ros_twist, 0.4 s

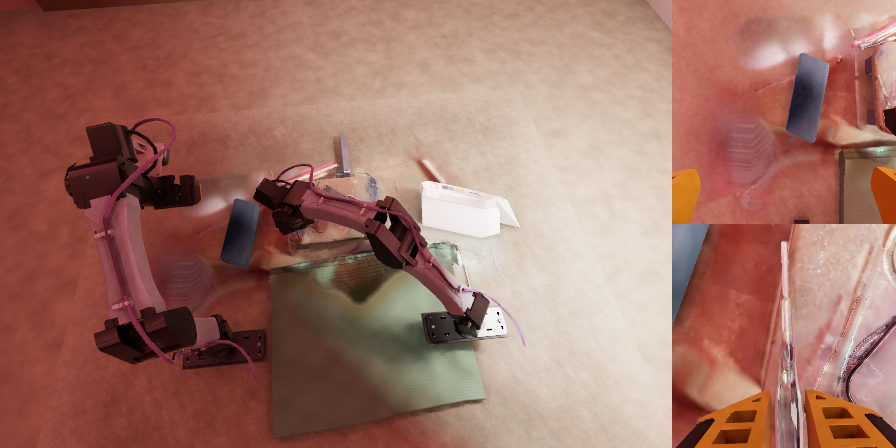R 330 124 23, 28 12 -95, 28 -96 -4, 15. L 280 359 301, 46 1 -89, 2 -100 0, 93. Camera -161 27 948, 46 -3 -89, -9 -100 -2

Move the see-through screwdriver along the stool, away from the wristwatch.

right_twist: {linear: {x: -0.001, y: -0.002, z: -0.007}, angular: {x: -0.01, y: 0.01, z: 0.00}}
right_gripper: {position: 0.000}
left_twist: {linear: {x: 0.000, y: 0.000, z: 0.000}, angular: {x: 0.00, y: 0.00, z: 0.00}}
left_gripper: {position: 0.093}
